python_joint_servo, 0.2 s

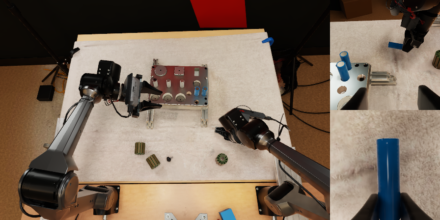R joints 34 74 -36 44 13 40, 226 -179 43, 29 -6 -95, -25 -97 -1, 18. L joints -9 88 -64 57 63 67, 299 90 216, -3 -91 -42, -100 2 1, 42. Camera -5 25 870, 38 6 -92, 0 -100 -6
right.servo_j([0.599, 1.283, -0.620, 0.774, 0.226, 0.704])
right.gripper.move(0.018)
left.servo_j([-0.165, 1.531, -1.112, 0.987, 1.107, 1.162])
left.gripper.move(0.042)

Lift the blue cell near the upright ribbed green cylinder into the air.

right.servo_j([0.659, 1.139, -0.622, 0.723, 0.237, 0.397])
right.gripper.move(0.000)
